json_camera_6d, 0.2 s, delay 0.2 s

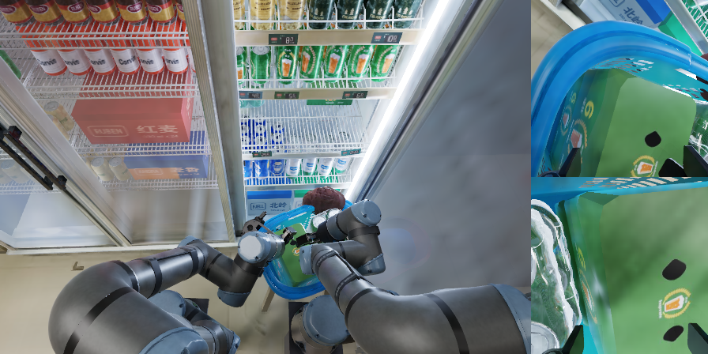R 146 231 1102, -43 44 79, -87 4 -50, 87. L 56 235 1061, 29 21 94, 66 -75 -4, 87. Camera 984, 2 -54 -84
{"right": {"position": [0.146, 0.231, 1.102], "rotation": [0.249, 0.899, -0.360, -0.866, 0.039, -0.499], "gripper": 0.087}, "left": {"position": [0.056, 0.235, 1.061], "rotation": [-0.692, -0.631, 0.351, 0.664, -0.747, -0.036], "gripper": 0.087}}

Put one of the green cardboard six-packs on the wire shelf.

{"right": {"position": [0.138, 0.221, 1.111], "rotation": [-0.074, 0.855, -0.514, -0.867, -0.309, -0.390], "gripper": 0.088}, "left": {"position": [0.057, 0.239, 1.065], "rotation": [-0.670, -0.664, 0.333, 0.687, -0.724, -0.061], "gripper": 0.087}}
